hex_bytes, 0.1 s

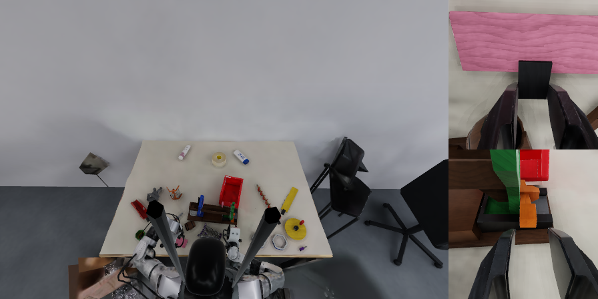R 52 1014 330, 5 35 93, 99 11 -10, 25. L -232 1047 302, 3 99 11, -95 0 30, 23. Camera 1061, 1 76 65, 100 -1 0

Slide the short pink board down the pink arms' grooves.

800800800800800800B3B8008008007FA805806FFF
